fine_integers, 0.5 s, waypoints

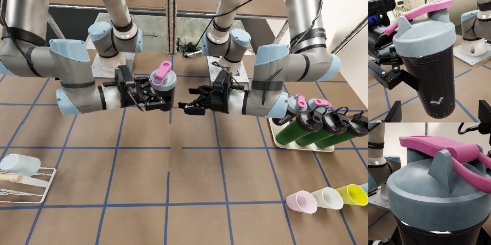R 422 -16 261, -41 88 -26, 91 42 0, 78. L 453 49 258, -37 -86 -36, -88 45 -18, 88. Camera 819 15 709, -50 7 -86, 2 100 6
42214,-1572,26131,-10235,-16086,-7884,7765,45303,4891,25808,9589,-18071,8852,8780

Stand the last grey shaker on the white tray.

42213,-1573,26135,-10230,-16090,-7883,3706,45094,4799,23065,11112,-15687,8465,8776
